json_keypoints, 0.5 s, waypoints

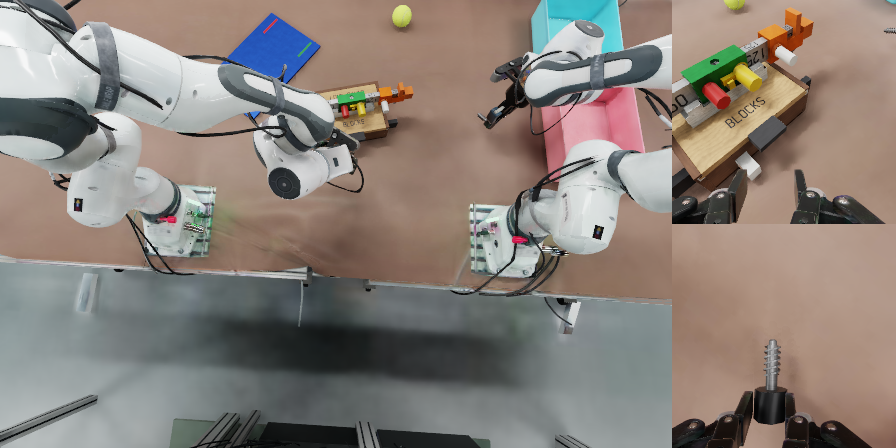R 334 -465 62, -12 18 -98, 57 -79 -22, 27. L 167 4 141, 58 -34 -74, -50 -87 0, 40. Camera -246 9 1035, 22 1 -98, 6 -100 0
{"right": {"points": [348.6, -486.4, 179.5, 320.2, -446.2, 67.6, 347.1, -483.4, 57.3]}, "left": {"points": [97.1, 44.3, 229.8, 152.1, -22.0, 141.0, 181.9, 29.8, 141.0]}}

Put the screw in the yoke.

{"right": {"points": [371.9, -426.6, 219.8, 352.1, -392.2, 106.1, 368.9, -402.7, 101.8]}, "left": {"points": [96.8, 44.4, 229.6, 151.9, -21.9, 140.8, 181.9, 30.4, 140.9]}}
